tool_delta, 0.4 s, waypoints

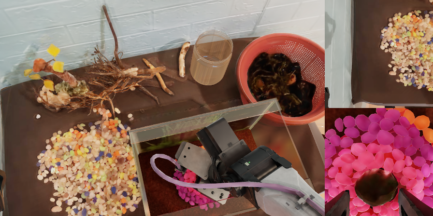R 101 689 112, -20 97 11, 45 -1 89, 42. L -298 459 62, -11 89 43, 97 0 23, 90. Camera 754, 0 92 38, 100 0 0

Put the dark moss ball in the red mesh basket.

R500501506500499500499
